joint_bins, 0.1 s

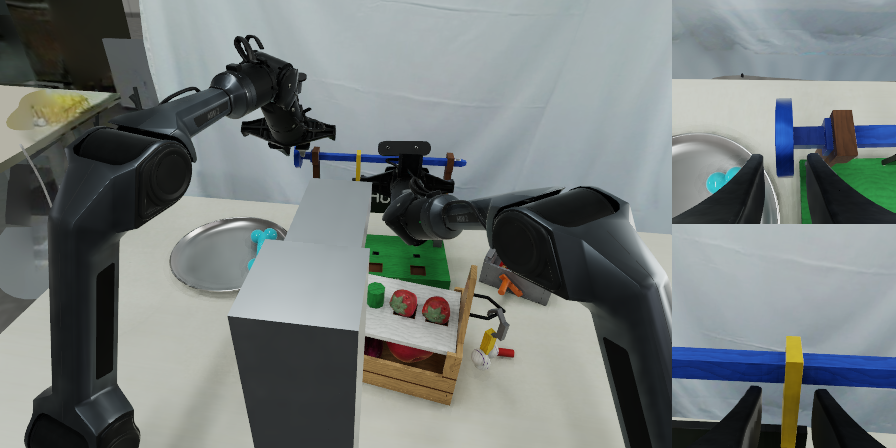R joints 10 129 -89 56 -39 -43, 561 -6 202, 99 10 -14, 10 -100 0, 25. L joints -18 115 -109 14 53 -23, 532 203 243, 64 6 -76, 9 -100 0, 22. Camera -176 -22 566, 81 17 -56, 20 -98 0

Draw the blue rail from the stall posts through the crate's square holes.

128 129 127 127 129 128 66 128 129 128 128 127 128 55
